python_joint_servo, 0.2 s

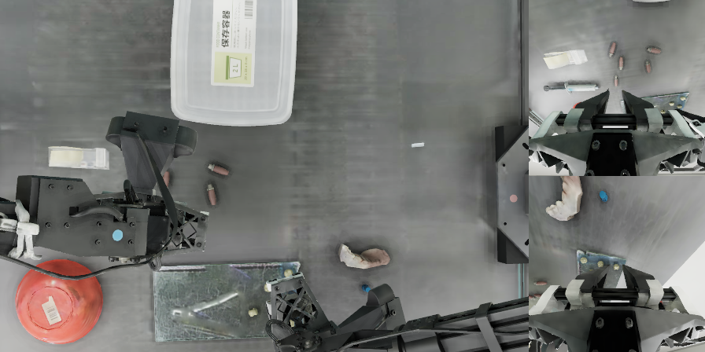R joints 24 24 14 1 51 -170, -175 -91 20, -1 1 -100, -97 -25 1, 24. L joints -4 15 21 0 55 -86, -31 97 58, 0 2 -100, -15 -99 -2, 26. Camera 16 12 859, 1 -8 -100, 0 -100 8
right.servo_j([0.419, 0.416, 0.250, 0.009, 0.889, -2.972])
right.gripper.move(0.024)
left.servo_j([-0.074, 0.258, 0.369, 0.003, 0.961, -1.498])
left.gripper.move(0.026)

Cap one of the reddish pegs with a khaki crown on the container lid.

right.gripper.move(0.000)
